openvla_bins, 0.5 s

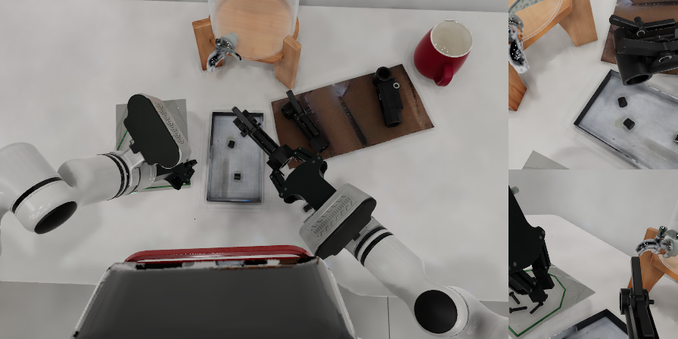R 47 -16 737, -53 -55 64, 72 -70 -1, 30. L -115 -19 759, 33 -12 94, 52 85 -7, 17. Camera 796, 0 -29 -96

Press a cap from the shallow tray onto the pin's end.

166 129 119 153 139 136 0 151 134 130 112 104 186 70
